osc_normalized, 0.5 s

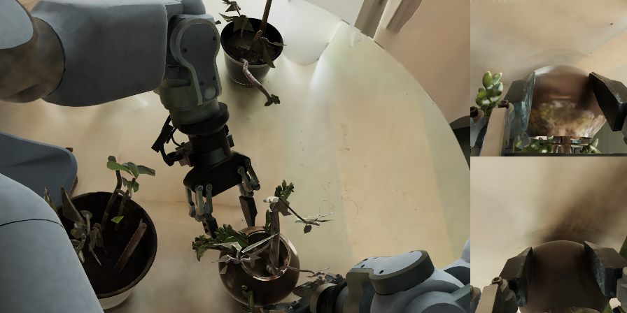R 304 21 35, 41 24 -88, -50 87 0, 51. L 399 75 37, -50 -29 -81, 50 -86 0, 52. Camera -7 206 845, 55 -14 -82, -8 -99 12

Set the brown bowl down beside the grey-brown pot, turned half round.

[-0.126, -0.114, 0.046, -0.022, 0.026, 0.062, -0.13, 0.161, 0.087, 0.056, 0.013, -0.031, 0.061, -0.14]
